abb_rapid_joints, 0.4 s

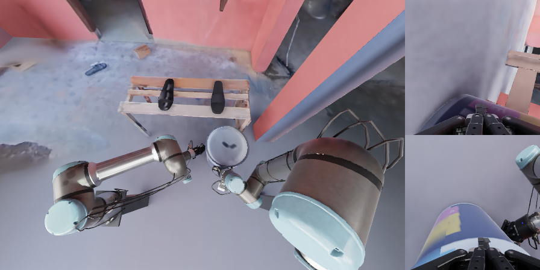R joints 140 -49 140 -197 -101 69, 222 -106 303, 33 9 -94, 32 93 21, 1. L joints 27 16 75 -243 -85 72, 453 -31 49, 48 -74 -46, 46 -23 86, 0. Camera 104 4 1178, 38 1 -92, 1 -100 -1
T_ROB_R: MoveAbsJ [140.4,-48.9,139.8,-197.5,-101.4,69.5], vmax, fine, tool0;
T_ROB_R: g_MoveTo 0.7;
T_ROB_L: MoveAbsJ [27.4,16.4,74.9,-243.5,-85.0,72.4], vmax, fine, tool0;
T_ROB_L: g_MoveTo 0.0;

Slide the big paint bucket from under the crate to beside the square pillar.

T_ROB_R: MoveAbsJ [137.8,-49.0,142.0,-201.9,-100.9,64.4], vmax, fine, tool0;
T_ROB_R: g_MoveTo 0.0;
T_ROB_L: MoveAbsJ [25.8,16.3,75.3,-244.1,-82.9,71.0], vmax, fine, tool0;
T_ROB_L: g_MoveTo 0.1;
